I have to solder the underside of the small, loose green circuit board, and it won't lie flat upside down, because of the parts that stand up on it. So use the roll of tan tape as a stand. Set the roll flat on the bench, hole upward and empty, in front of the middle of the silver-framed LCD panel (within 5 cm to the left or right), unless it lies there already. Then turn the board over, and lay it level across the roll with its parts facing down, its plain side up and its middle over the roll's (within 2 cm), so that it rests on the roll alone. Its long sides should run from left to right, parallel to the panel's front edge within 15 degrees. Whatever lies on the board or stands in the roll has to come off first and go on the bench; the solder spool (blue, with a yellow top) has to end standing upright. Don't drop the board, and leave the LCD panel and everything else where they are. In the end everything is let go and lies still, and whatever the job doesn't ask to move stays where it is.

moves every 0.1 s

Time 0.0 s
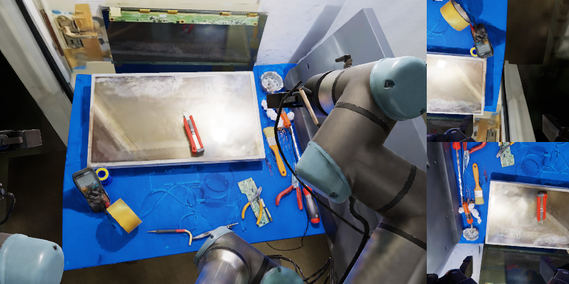C566 R555643338489587548402499480087 L417645308491589545402499481087

L503503499500497501460
L505507499500494501460
L513517497501486503460
L520526496501479504490
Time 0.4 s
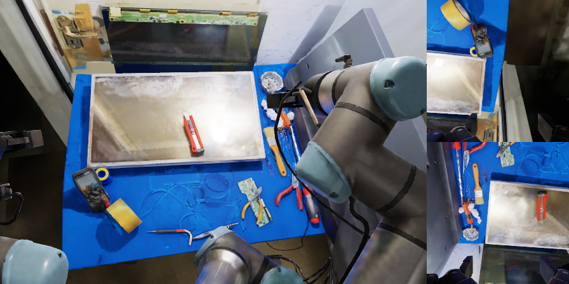C566 R555643338489587548402499480087 L419647308487589544403498476071

L529536494502470506460
L535543493503463507474
L539548492504459509489
L541551492504456510491
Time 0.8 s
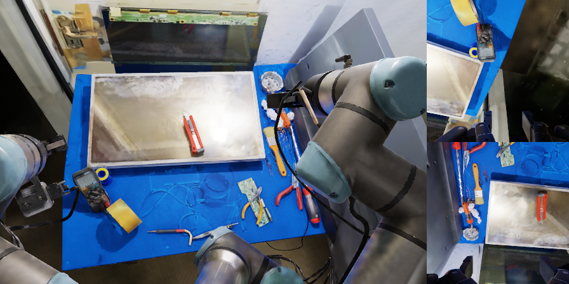C566 R555643338489587548402499480087 L426656306472588539413494450040

L543553492505454510495
L545555491505453511500
L547557490505451511500
L548557489504450512500
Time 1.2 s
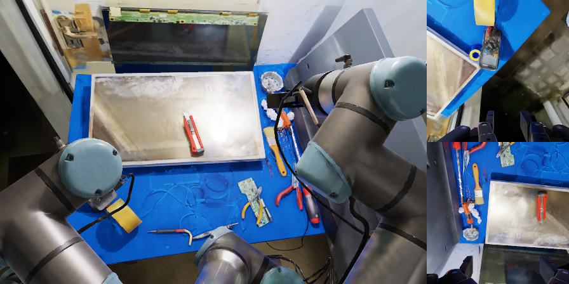C566 R555643338489587548402499480087 L436669304453584527437490423038

L548557489504450512500
L547557488504451512500
L547555488504452511500
L546555488504453511500
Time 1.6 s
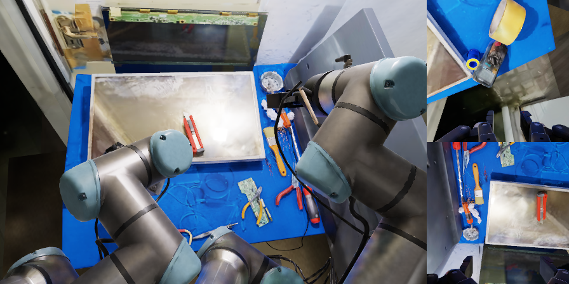C566 R555643338489587548402499480087 L448683302438579506475488404038

L546555489503453510500
L546555489503453510500
L547555489503453510500
L547555490503453510500
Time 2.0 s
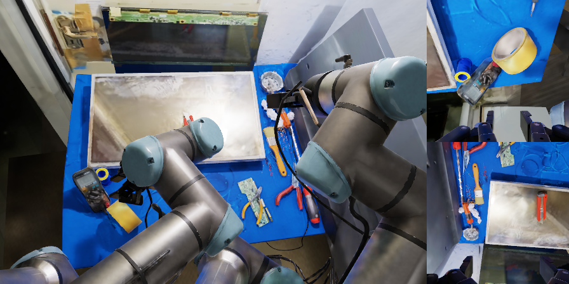C566 R555643338489587548402499480087 L459696299434573483515490402038

L547555490503453510500
L548555490503453510500
L543556488503456509500
L538557487503459508500
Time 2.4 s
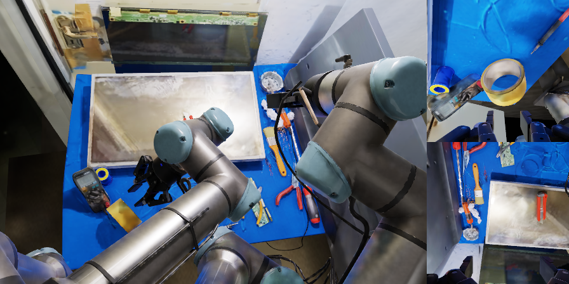C566 R555643338489587548402499480087 L468707296439570463548495412038

L526556485502467507500
L515554483501475505500
L505544484501484503500
L498535486500490502500
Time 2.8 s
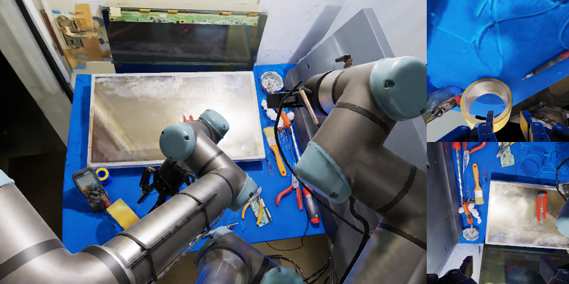C566 R555643338489587548402499480087 L474722292447567448570499428038

L496523490500495501500
L497514494
L498508496
L499504498
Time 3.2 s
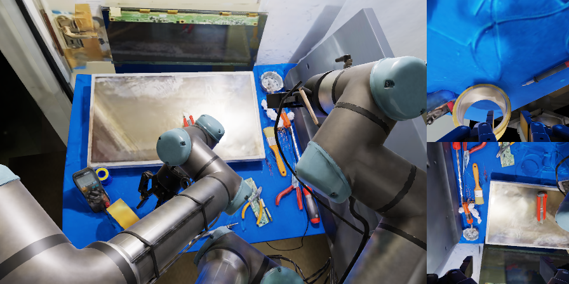C566 R555643338489587548402499480087 L474726290449567447572500431038

L499502499
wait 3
L498504497
L496508494
L492514489500501500500
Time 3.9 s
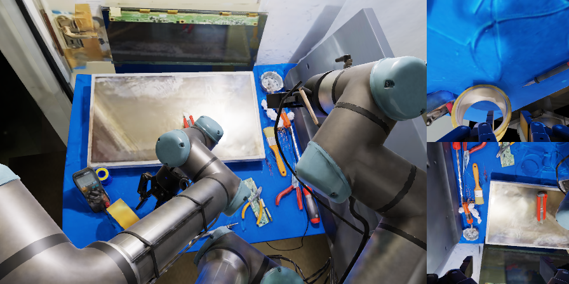C566 R555643338489587548402499480087 L473727290449567446572500431038

L488519484
L486521483
L485521482
L488516486
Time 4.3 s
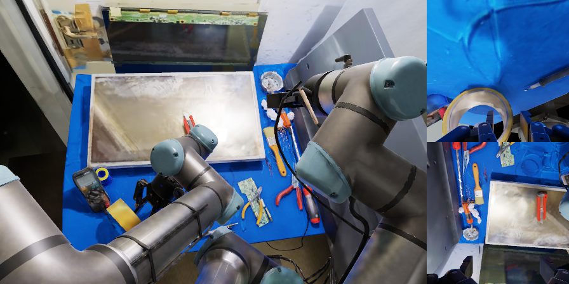C566 R555643338489587548402499480087 L470732286448567446572500430038

L491512489
L495507494
L497504497
L499502498
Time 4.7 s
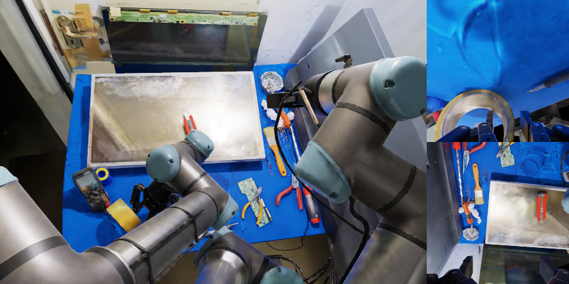C566 R555643338489587548402499480087 L468734284448567446572500430038

hold
hold
hold
hold
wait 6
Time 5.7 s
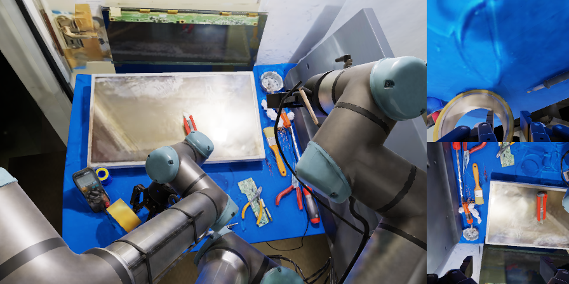C566 R555643338489587548402499480087 L468734284448567447571500430038

L500500501500500500462
L500500501500500500462
L500500501500500500462
hold
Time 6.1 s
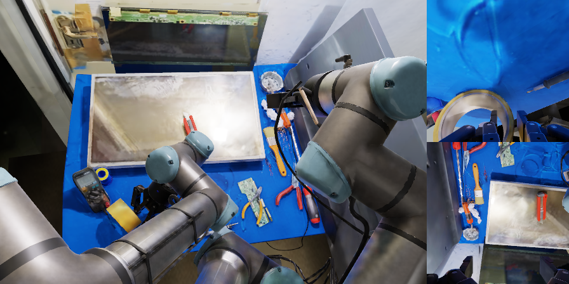C566 R555643338489587548402499480087 L468734284448567447571500430022

L500500500500500500471
L500500500500500500485
L500500500500500500486
L500500500500500500486
L501496500
L502492500
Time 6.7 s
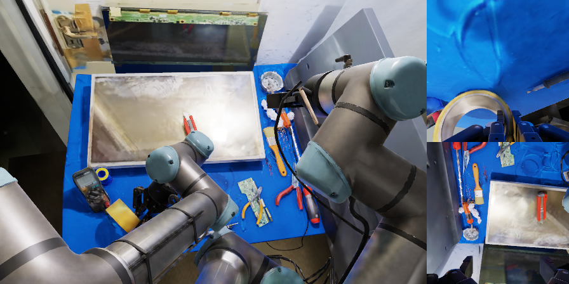C566 R555643338489587548402499480087 L468734284448567447571500430014

L505483500501501498490
L509475500502502496490
L515474502506504490490
L520475504509506484490
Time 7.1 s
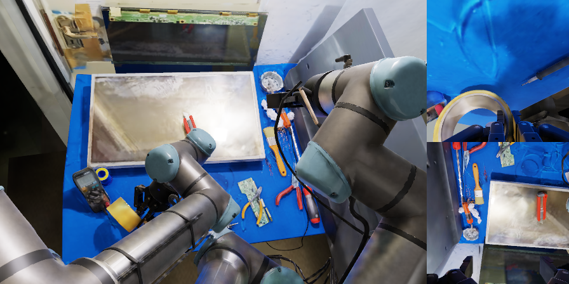C566 R555643338489587548402499480087 L469730284449569448571499429014

L525482507514508476490
L528490509517510470490
L531495511519511465490
L533498512521512462490
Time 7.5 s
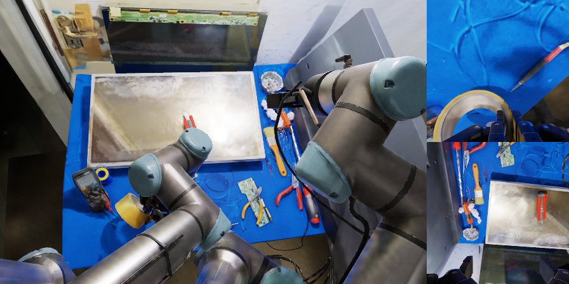C566 R555643338489587548402499480087 L476726286465586462564493423014

L534500512521513461490
L534500513522513461490
L534500513522513461490
L534500513522513460490
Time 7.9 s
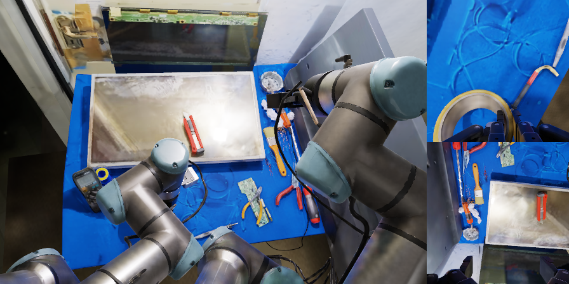C566 R555643338489587548402499480087 L484727289489597479553488416014

L533499513522513460490
L533499512522513460490
L533498512523513460490
L533497512523513461490
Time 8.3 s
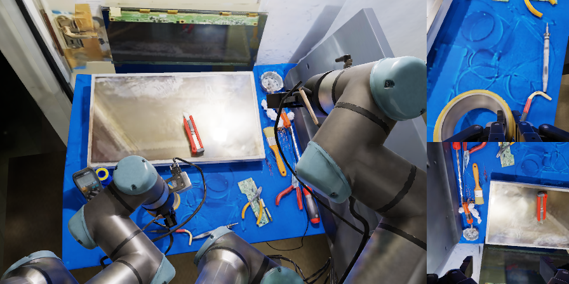C566 R555643338489587548402499480087 L493727293525597498538489408014

L532498511522512461490
L531499510522512462490
L526504508519511468490
L521508506516509473490
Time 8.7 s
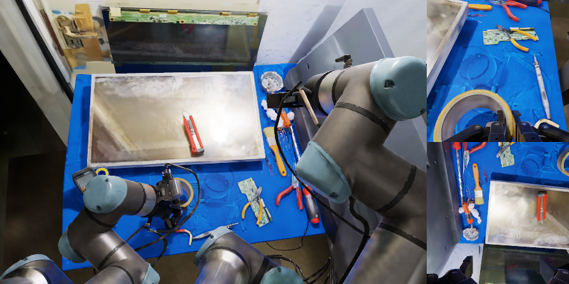C566 R555643338489587548402499480087 L501727296554583511526495404014

L513511503511506481490
L508512501507504488490
L504510500504502493490
L501507499502501496490
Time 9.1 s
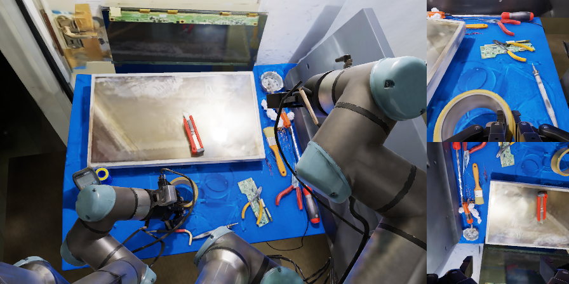C566 R555643338489587548402499480087 L504729297564575514522499402014

L500504499
L499503499
hold
hold
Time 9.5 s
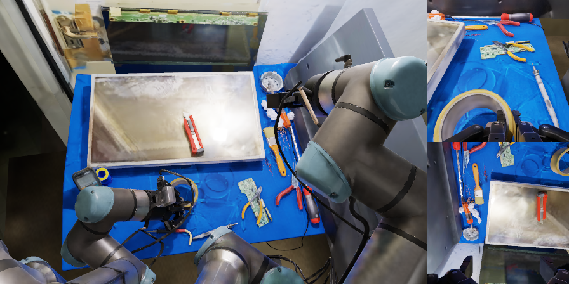C566 R555643338489587548402499480087 L504730296566574515522500402014

hold
hold
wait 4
L500504500
L501508500
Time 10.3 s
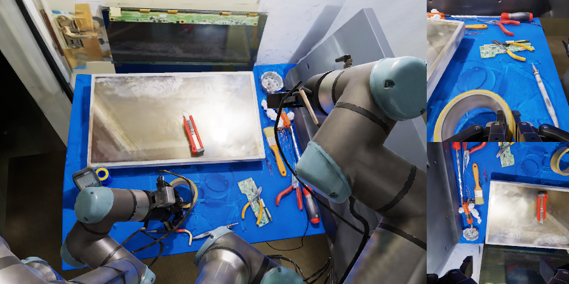C566 R555643338489587548402499480087 L504731296566574514522500402014

L501512500
L501515500
L500513500
L500511500
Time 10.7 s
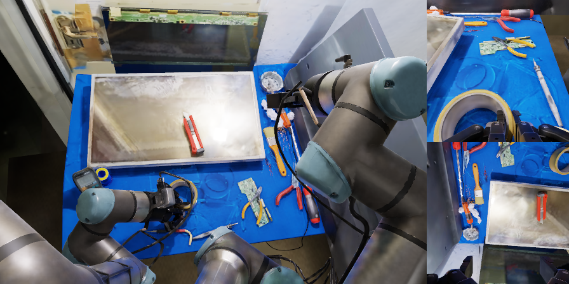C566 R555643338489587548402499480087 L504734296566574514522500402014

L500507500
L500504500
L501502500
hold
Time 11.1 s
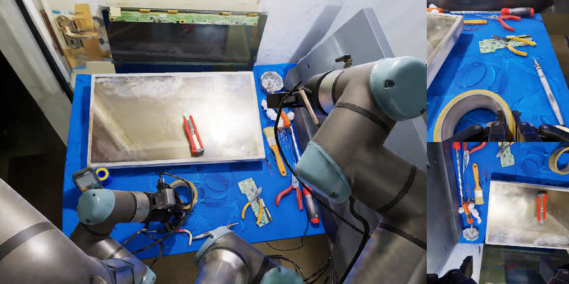C566 R555643338489587548402499480087 L504735296566574515522500402014

hold
hold
R500506497499501500487 L500501500500500501526
R500512494498502500487 L500501500500500501526
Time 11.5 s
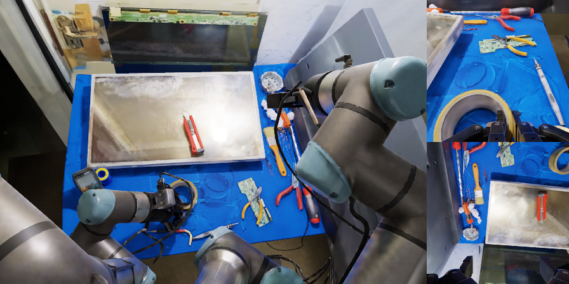C566 R555643338489587548402499480087 L504735296566574515522500402014

R500530486495505500487 L500500500500500501526
R500546478492508500490 L500499500500500501526
R499565469489511501500 L498491500500500500523
R499579461486514501500 L497483499500500500507
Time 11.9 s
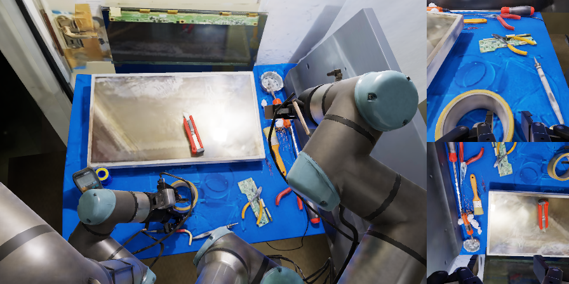C566 R555653333492590543401498486074 L504735296565574514522500402040

R499589456485516501500 L493466499
R499595453484517501500 L489452500
R499598452484517501500 L484439505502500498530
R499599452483517501500 L479429509505499496530
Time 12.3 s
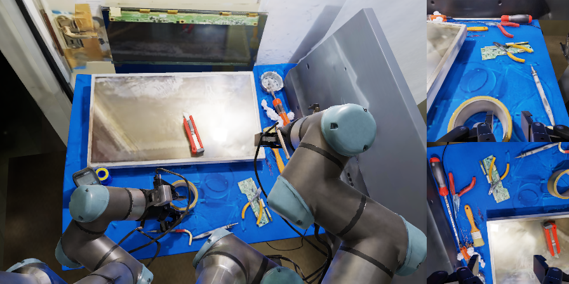C566 R554675323496595532400496500074 L501725296566574515522500402040

R499599451483517500500 L472425518511497491530
R499599451483517500500 L466422526517495486530
R499599451483517500500 L461423533523493482521
R499600450483518501500 L457424539528492478507
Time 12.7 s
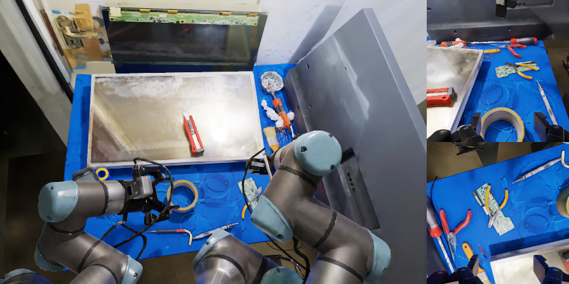C566 R554699311499598518401496515074 L494707302572564525526509404069

R499599452484517501500 L454425542531491476500
R499597453484517501500 L452426544533490475500
R499588461487514500500 L451427544534490474500
R499580467489511500500 L450427544534490474500
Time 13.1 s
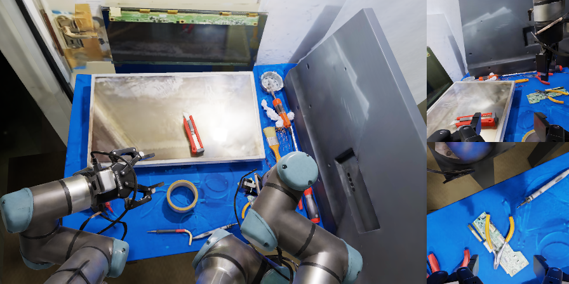C566 R554720301500600507404498528074 L485691312580542543536525410070

R499562477492508500500 L452433540532490476500
R499546485495505500500 L455438537530491478500
R499529491497503500500 L464452528524493482500
R499517495 L472463521518495486500
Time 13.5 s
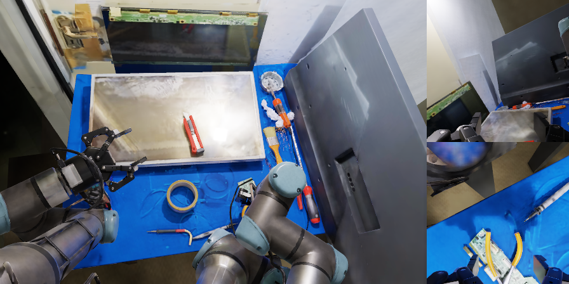C566 R554734296500600501406500534074 L473673323581510558550539423070

R499509497 L482477513512497491500
R500505498 L489487508507498495500
R500503499 L494493504504499498500
R500502499 L497496503
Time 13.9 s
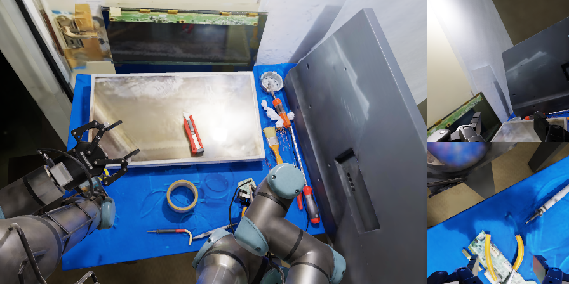C566 R554736296500600500406500534074 L469669325580501560554542427070

L499498502
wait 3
R500503500
R500506500500502500500
R500513501
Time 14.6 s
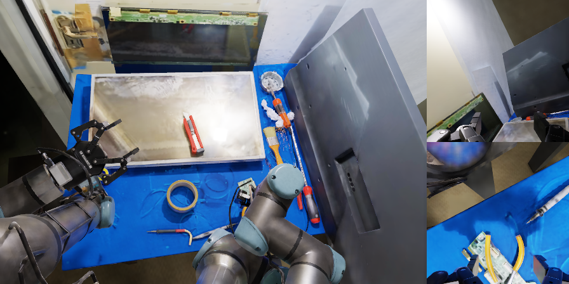C566 R554737296500600500406500535074 L469669325580500560554543428070

R500518501
R500520501
R500519500
R500515500
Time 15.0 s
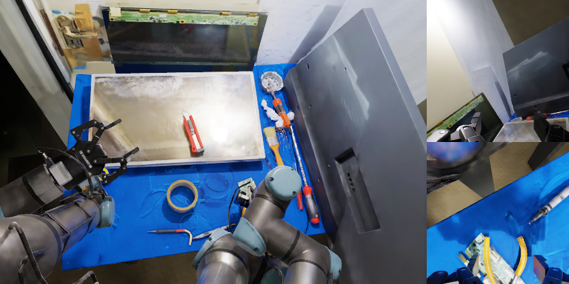C566 R554741296500600500407500536074 L469669325580500560554543428070

R500511500
R500507500
R500504500
hold
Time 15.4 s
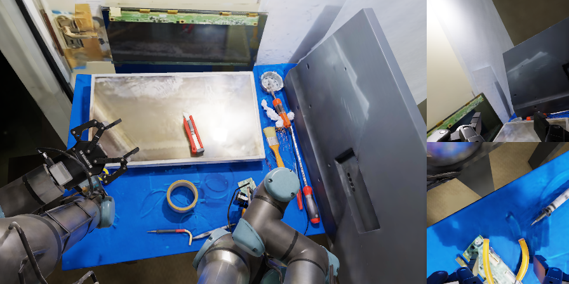C566 R554743296500600500407500536074 L469669325580500560554543428070

hold
hold
hold
hold
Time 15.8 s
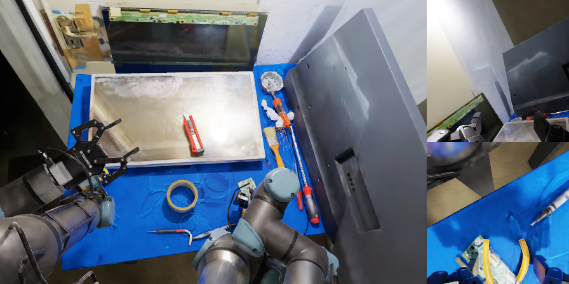C566 R554743296500600500407500536074 L469669325580500560554543428070

R500499500500500500478
R500499500500500500477
R500499500500500500478
hold
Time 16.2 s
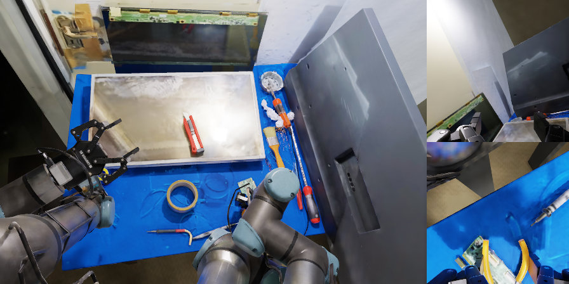C566 R554743296500600500407500536060 L469669325580500560554543428070

R500499501500500500491
R500499501500500500492
R500494501500500500492
R499490501
R489483502500496500490
R479477503500493500490
